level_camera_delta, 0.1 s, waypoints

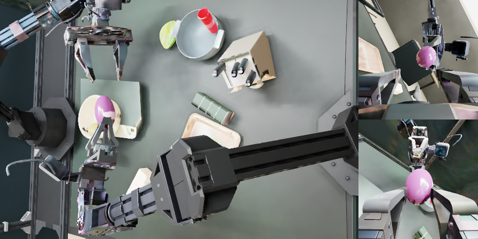R -531 523 44, -9 24 97, 84 -51 20, 32. L -548 541 143, 24 1 -97, -46 -88 -12, 54. Camera 746, -55 84 6, 84 55 0

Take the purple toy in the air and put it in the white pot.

R499498495502499502495 L502487487500499497501
